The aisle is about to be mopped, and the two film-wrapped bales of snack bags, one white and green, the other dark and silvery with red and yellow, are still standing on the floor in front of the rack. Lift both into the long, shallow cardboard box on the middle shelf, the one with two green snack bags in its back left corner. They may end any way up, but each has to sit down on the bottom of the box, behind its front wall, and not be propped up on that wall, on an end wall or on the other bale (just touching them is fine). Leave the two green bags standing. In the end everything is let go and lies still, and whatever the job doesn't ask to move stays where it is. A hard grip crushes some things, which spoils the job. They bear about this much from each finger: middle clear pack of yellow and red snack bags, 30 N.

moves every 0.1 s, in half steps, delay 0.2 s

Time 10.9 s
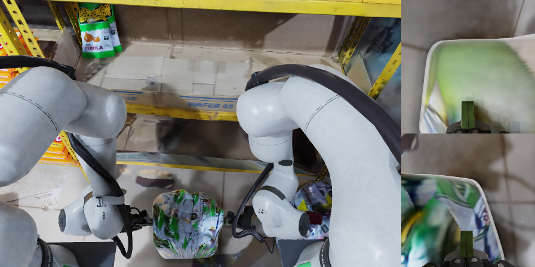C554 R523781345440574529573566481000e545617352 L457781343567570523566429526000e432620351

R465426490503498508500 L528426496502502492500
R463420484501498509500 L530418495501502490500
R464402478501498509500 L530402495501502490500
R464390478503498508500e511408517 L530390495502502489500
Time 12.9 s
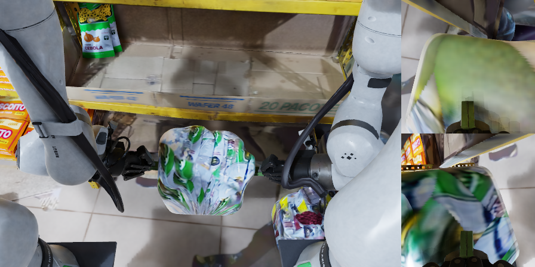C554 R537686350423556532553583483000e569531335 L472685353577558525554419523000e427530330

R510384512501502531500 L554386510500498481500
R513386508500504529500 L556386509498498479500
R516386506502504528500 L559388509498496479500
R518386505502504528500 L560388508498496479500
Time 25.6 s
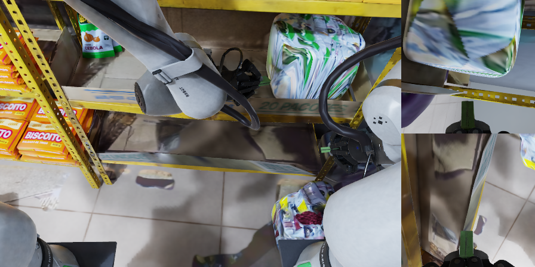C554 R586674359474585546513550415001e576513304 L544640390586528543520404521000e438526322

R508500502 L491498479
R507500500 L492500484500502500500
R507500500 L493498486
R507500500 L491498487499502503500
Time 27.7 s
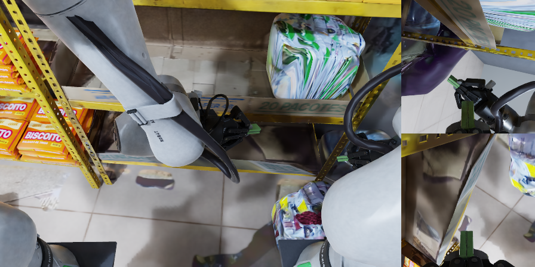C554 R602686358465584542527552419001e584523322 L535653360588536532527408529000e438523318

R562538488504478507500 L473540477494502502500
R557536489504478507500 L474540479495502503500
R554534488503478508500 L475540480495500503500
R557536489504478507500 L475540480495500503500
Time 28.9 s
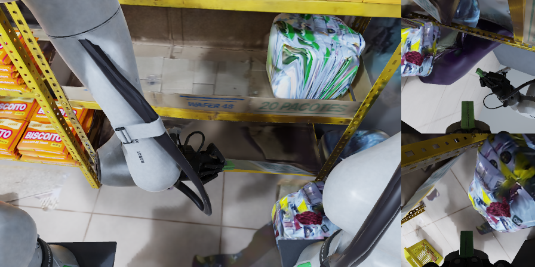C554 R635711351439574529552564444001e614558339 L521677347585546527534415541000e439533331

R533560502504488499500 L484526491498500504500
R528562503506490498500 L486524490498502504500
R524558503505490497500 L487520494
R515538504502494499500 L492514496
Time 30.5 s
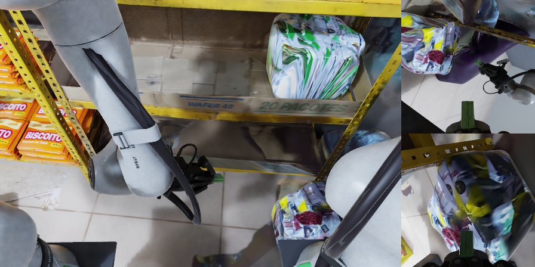C554 R646739351437574525562567458001e626587338 L515687343582552524539419544000e439539336

R504500502
hold
hold
hold
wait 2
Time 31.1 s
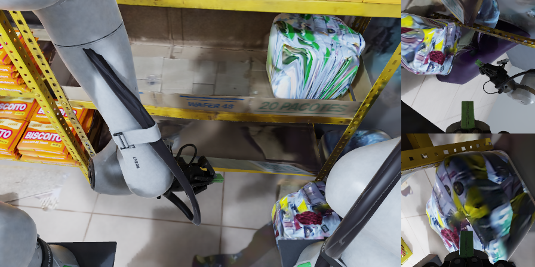C554 R646740351437574525562567458001e626588338 L515688343582552524539419543000e439539336

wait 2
R496524498501498497500 L497502499
R489550495 L496504498
R486572493499498496500 L496508498498500501500
R486576493501498494500 L496508498
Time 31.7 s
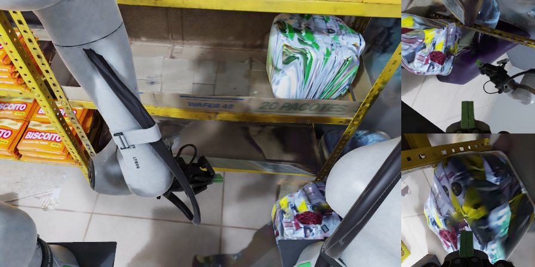C554 R646742351438575524563566458001e626590338 L514688343582552524539419543000e440539336

R489570495 L494508499499502503500
R492546498 L496504498
R493548497502498496500 L496506498
R490556499501498494500e508538483 L495508496
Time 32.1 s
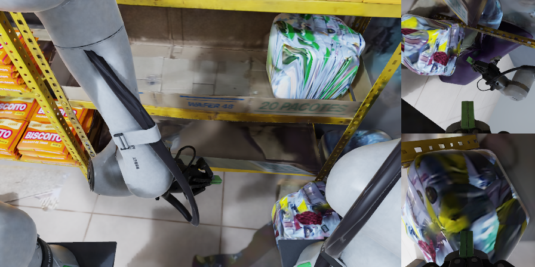C554 R642757349439576523565564459001e626600337 L513690343581553524540419544000e440540337

R481574496501498494500e507554478 L492512496498500501500
R488550496 L496506498
R494542499503498498500 L494508499499502503500
R488550503504496495500 L491514497498502504500
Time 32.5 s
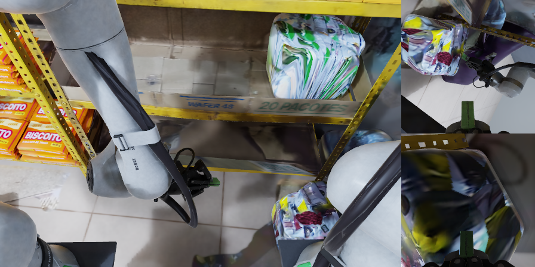C554 R639767349441578523567562460001e627608335 L512691342581554523541420544000e440541338

R476566499504494495500 L489516495
R473554496508494494500e501540480 L483528492496502505500
R478530503511494495500e510518479 L475538490498502508500
R465512502509496499500 L476538492498502508500
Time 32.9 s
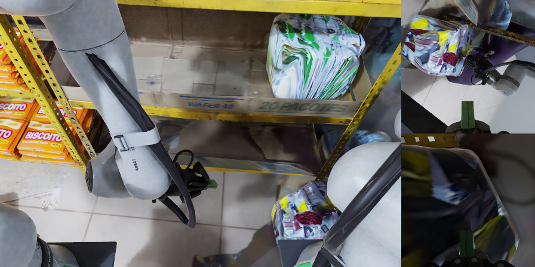C554 R635779348443579523570562465001e626617332 L510694342580556522543422545000e440543339

R450506493 L485528496498502504500
R425502492501496504500 L489520498498502504500
R413502495499496506500 L489520498
R415500494 L491522497498502504500
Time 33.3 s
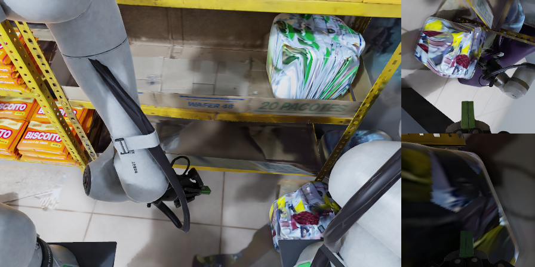C554 R629781348443578526572563469001e627618330 L506701340577560521547424545000e441547341

R421500490499500503500e502490503 L491524497498502504500
R441498491e508492497 L493518500
R440500492 L494518502499502503500
R435500493 L491524501501502504500
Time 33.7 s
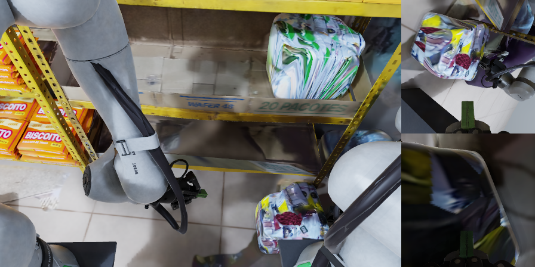C554 R614781348441577525571564470001e625617332 L504706340575563519550426546000e442550343

R436500494 L494522499
R432500492501498502500 L494524499498502504500
R435498493 L492526503
R441498491 L492524503499502503500
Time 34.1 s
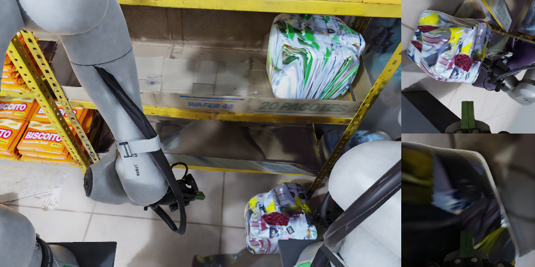C554 R603782347441577525570564470001e626616332 L502710340574565518552428545000e443554345

R436500490 L497530502499502503500
R436500494 L499534503501502504500
R437500491 L499530503
R433502489502498499500 L498536504501502504500
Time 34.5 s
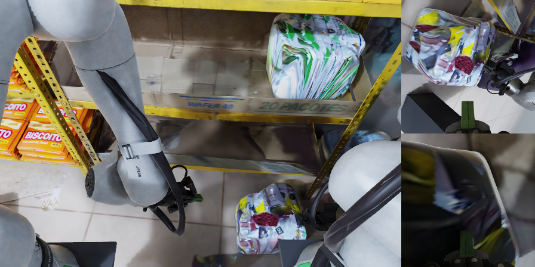C554 R593781347441576526570565470001e625616333 L501716340572567517554429545000e444558346

R437502491 L496542508501502504500
R440500492 L498538508
R438502490501496502500 L503544505499500503500
R451502494503496501500e478508517 L502542506499502503500
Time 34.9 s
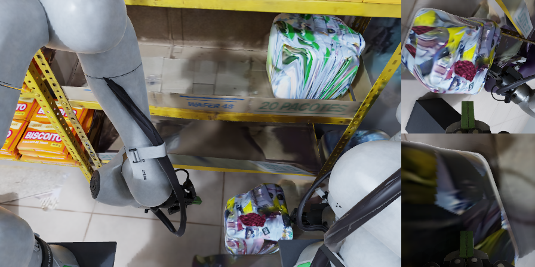C554 R581781346441576527571565472001e624617334 L500724341570569517557431544000e446564348

R445502493503496501500e473508520 L500548507
R457502490 L502530503499502503500
R471502493501496502500 L502518503
R479500494 L502516503
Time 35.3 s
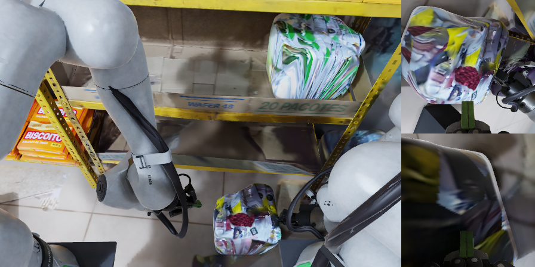C554 R572781346441576527572565474001e621618335 L500733342569570516559432544000e448572350

R474500493503498501500 L502522503
R471500493e479502516 L501522502
R476502492501498502500e476502521 L502514503501500502500
R478502493 L502512503
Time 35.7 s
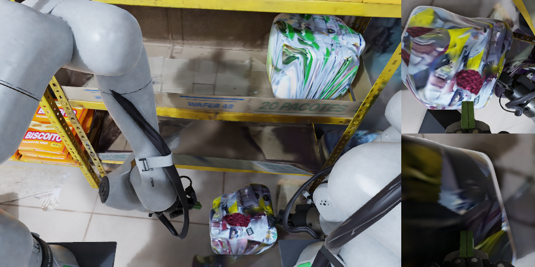C554 R569781346440575527572565476001e620619336 L500737343569571516559432544000e449576350

R479500494501496502500 L504512502
R481500493 L502514503
R483500492 L501510502
R486502493e483502511 L501504502
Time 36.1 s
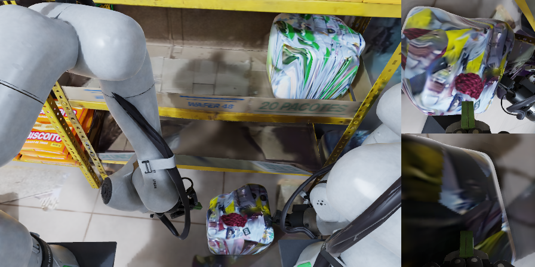C554 R566781346439575527572566478001e617619339 L500739343568571517560433543000e450578350

R488502493e484500513
R491502494
R491500494
R493500493
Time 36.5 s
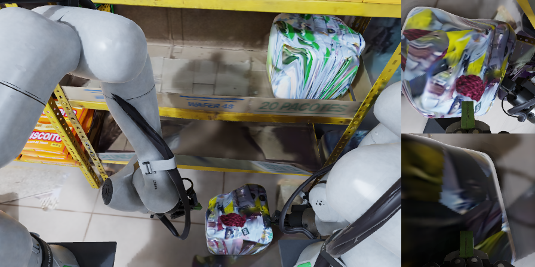C554 R565781345440575527572566478001e616619340 L500741343568571517560433543000e450580350

R494500494
R496502498
hold
hold
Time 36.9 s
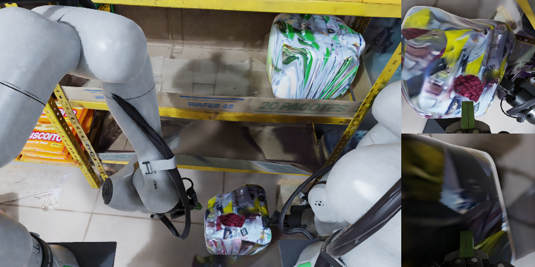C554 R565781345439575527572566478001e615619340 L500740343568571517560433543000e450580350

hold
hold
hold
hold
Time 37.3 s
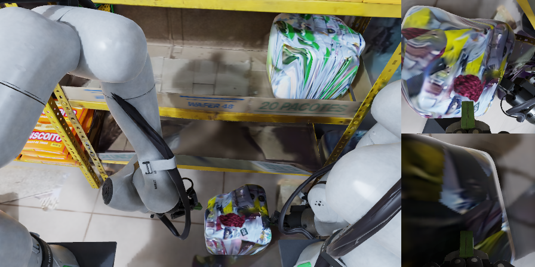C554 R564781345439575527572566478001e615619340 L500740343568571517560433543000e450580350

R500500500 L497516502501500502500
L493532504
R501500497502500499500 L491558508503500505500
R501500497502500496500 L489572509503502505500
Re488496510 L494552506
R502498499502500499500e486494512 L496552508502502503500
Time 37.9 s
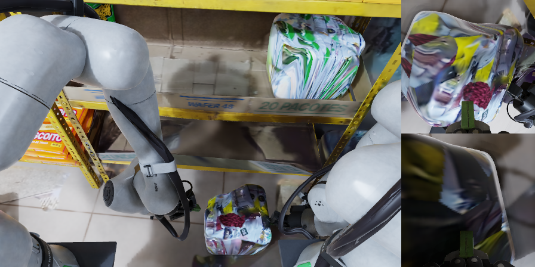C554 R564781345440575527572566479001e615619340 L499747344567572517561433543000e451585351

R502496499503500498500 L494558509503502505500
R502496499 L494560509
R503496498503502498500 L499564503504502502500
R506498501506500498500 L502562506504502502500
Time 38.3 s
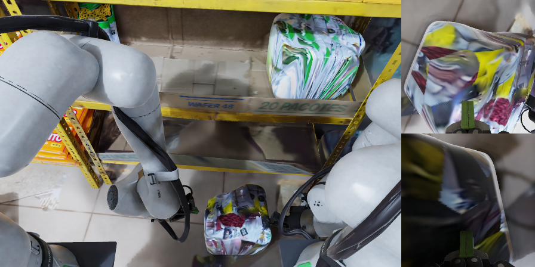C554 R564781344441575528573565480001e613619342 L497759346565574517564434541000e453596350

R504498502506500498500e489496509 L502568506505504504500
R504500502508502497500e488498510 L510568501506506501500
R503500498508500497500 L519556504507506500500
R504500499508500497500 L519550504506506498500
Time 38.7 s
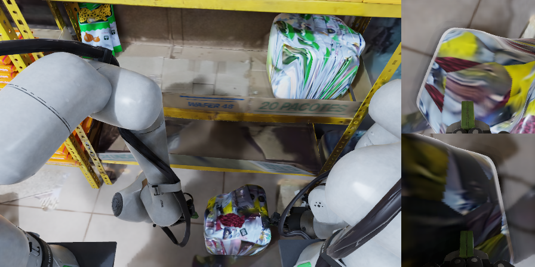C554 R564781345441575531573565481001e614619341 L498771346564574518565434538000e454608347

R504500499 L508530502
R504500499511498498500 L513518501505506497500
R504500499513496498500e497506499 L520512501507510496500
R504502499514498500500e497508499 L522518500507510496500e519524478
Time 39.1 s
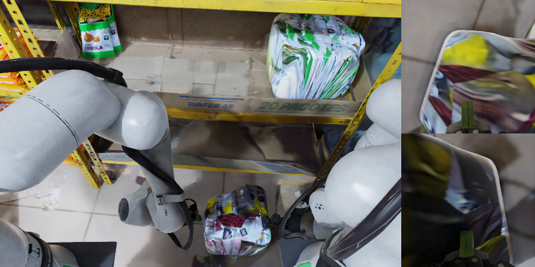C554 R564781344442574533574566484001e613619342 L501779346566573518566433533000e456616343

R503502498512498499500 L515518497505508497500e522520478
R504504499508498497500 L510510501
R498502501504498499500 L510502501499502496500
R494500502502500503500 L514498503500500493500
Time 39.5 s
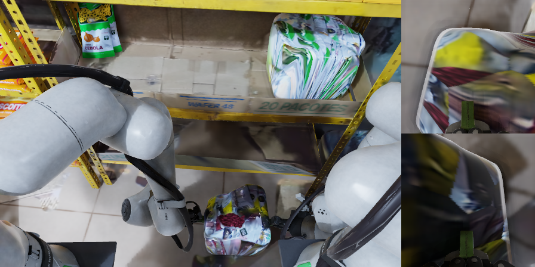C554 R564780344440571538574567491001e613620341 L504781346569571517566430526000e458619341

R489500502503500505500 L520494501501500490500
R484498501504498507500 L524492501502500489500
R482498502504498507500e486506507 L527492501502500492500e512502490
R482498502e484504508 L526492502502500492500e515502490
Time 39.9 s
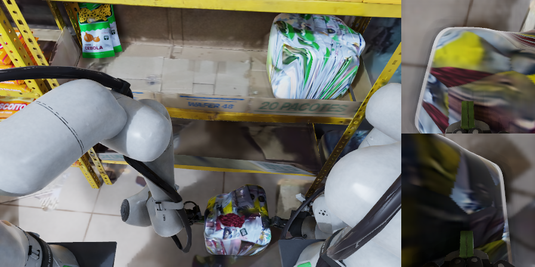C554 R564780344439570539573568492001e613620341 L505781346571569516564428527000e458620340

R482498502 L524492501501500494500
R481498500 L523492499
R483498499 L523492499
R483498499 L523492499
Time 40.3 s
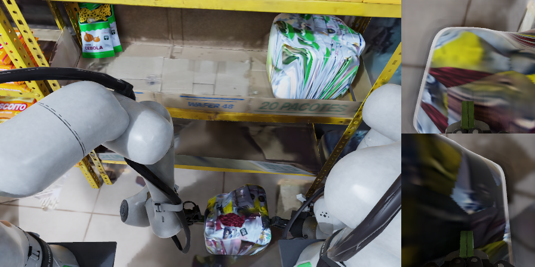C554 R564780345438568539572569493000e612621341 L505781347572568516563427527000e459621340

R483498499 L523492499
R483498499 L523492499
R483498499 L523492499
R483498499 L523492499
R483498499 L523492499
R483498499 L523492499
R483498499 L523492499
R483498499 L523492499
R481490500 L526484500501500494500
R478482500 L526476500503500493500
R475462502503498505500 L525456498502500492500
R471448503504498509500 L527440497502500492500
R466430503505498511500 L523424499502502492500
R465422502505498511500 L522418497501502490500
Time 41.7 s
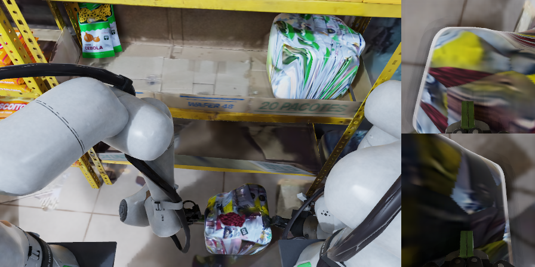C554 R564777345438568539572569493000e613617342 L505778346572567517563427527000e459617341

R461404502505496511500e503426519 L518404495501502490500
R456392503503494512500e499416520 L513394494502502489500e503408515
R450384500504494514500 L507382493502504489500e499398513
R448384498504494514500 L504382492501504487500
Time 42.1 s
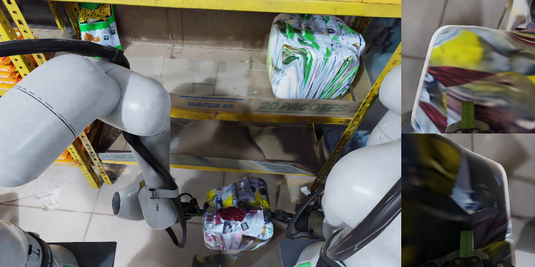C554 R562762345434564540568573495000e616606344 L503763347573566517561426527000e458603346

R446384498505496516500 L503384493501502490500
R445384500503496515500 L503384498501502490500
R445382500503494515500 L504382499501502487500
R445382500504494517500 L503382501500504486500
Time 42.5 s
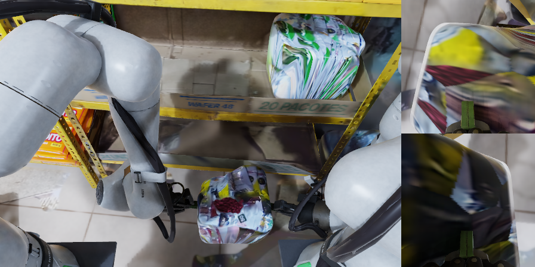C554 R557741346429559539563577498000e616588345 L498741346575564516560424526000e456582348

R442384500505494518500 L503384501502502484500
R444386499505496518500 L502384503502504484500
R445384500505496518500 L505382504501502483500
R442380500505494518500e470410479 L503382505500504481500
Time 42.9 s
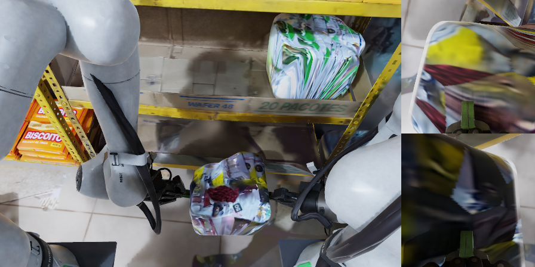C554 R551720346424553538557582500000e615569343 L492720347578561515557422525000e449563346

R444382499503494519500e467412476 L502382503501504480500
R445384496504496521500 L502382503500504478500
R446384498505496523500 L499382503499502477500
R447382499504496524500 L499382503499502477500
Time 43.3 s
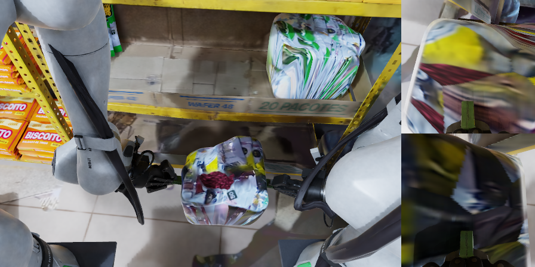C554 R545698347419545537549587503000e611552337 L486699348582555515551417525000e440545340

R448382501504496524500 L498382504499502477500
R449384503504496524500 L496384505499502477500
R450384504505496526500 L494382506500502474500
R451384506505494526500 L494384506500502474500
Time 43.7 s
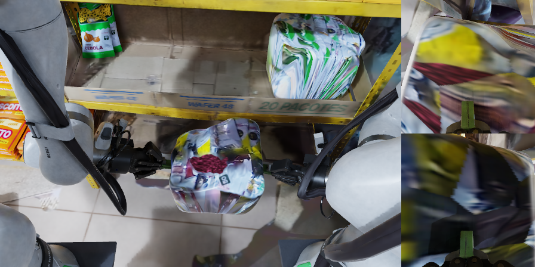C554 R539677348413533537537593504000e606536328 L480678350588545515541412525000e430530330

R452384508505494526500 L493384507498504475500
R452386508505494526500 L492384506497504478500
R452386508506496527500 L492384506499504477500
R453388509505494526500 L491384504499502477500
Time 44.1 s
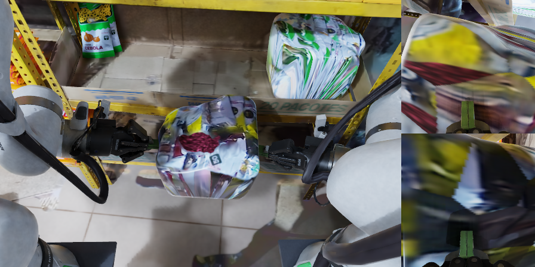C554 R532656350408518536522597507000e597524317 L475657353593533516528408526000e421519316

R456388513507494524500 L489386505497502478500
R456388517507494524500 L490388507498504479500
R461396521507498524500 L489394509500502481500
R462404523507500522500 L491402511500500481500
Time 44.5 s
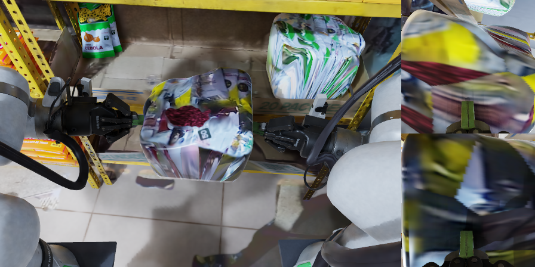C554 R526634352406502533506599510000e586515306 L469635356596521516516405527000e414512299

R474442515504500514500 L502442503499500488500
R484474505503500505500 L511476495498504494500
R493494500 L518498491
R492492503 L517494493
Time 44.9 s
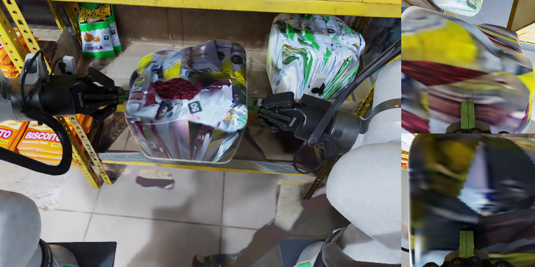C554 R521621355406492533495599511001e577511298 L464621359597513518508404527000e411510286

R492490503 L517490493
R492490503 L517492493
R492488503 L517490493
R492488503 L517490493
R492488503 L517490493
R492488503 L517490493
R492488503 L517490493
R492488503 L517490493
R492488503 L517490493
R482486519504502507500 L509488511501496494500
R472482538504506509500 L500486529501488494500
R463484560504512509500 L493486550501478494500
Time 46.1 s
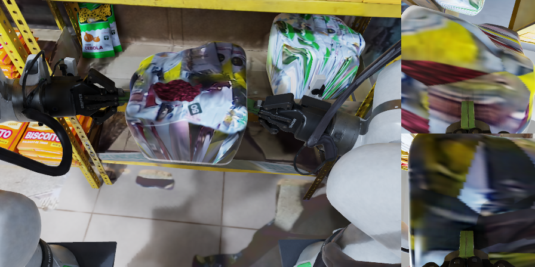C554 R521621355406492533496599511001e577512299 L464621359597514518508404528000e411510287

R461486569504516509500 L493488558499476496500
R469488551504512507500 L504488543499484496500
R471490550505512504500 L507490543501484494500
R470488560505516504500 L508490552501480494500
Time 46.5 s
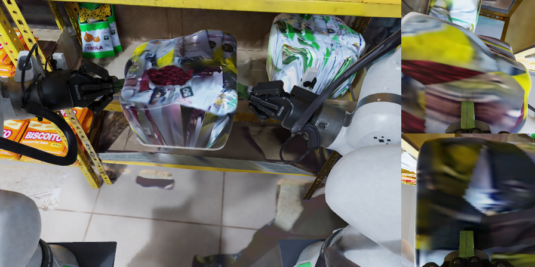C554 R517620366410488542492599512001e577513303 L460620370593512534502404529000e411510287

R469490551505514504500 L510492544502482496500
R468490550505514504500 L512490543503484498500
R467488558507518503500 L513488552502480496500
R467488548506514501500 L513490542501484497500
